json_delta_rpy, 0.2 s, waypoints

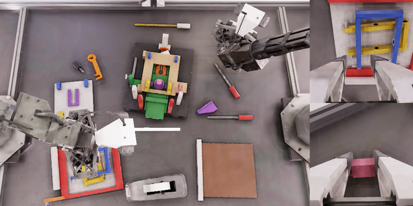R 314 -277 31, 75 -42 -51, -49 -87 -1, 25. L -62 168 102, 2 5 -100, -99 -15 -3, 27. Camera -161 14 798, 30 -2 -96, -1 -100 1

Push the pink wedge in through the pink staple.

{"right": {"position": {"x": 1.7, "y": -2.3, "z": -4.1}, "rotation": {"roll": -2.9, "pitch": -6.5, "yaw": -1.7}, "grip": 0.20}, "left": {"position": {"x": 0.0, "y": -0.1, "z": 0.1}, "rotation": {"roll": 0.0, "pitch": 0.0, "yaw": -0.1}, "grip": 0.43}}
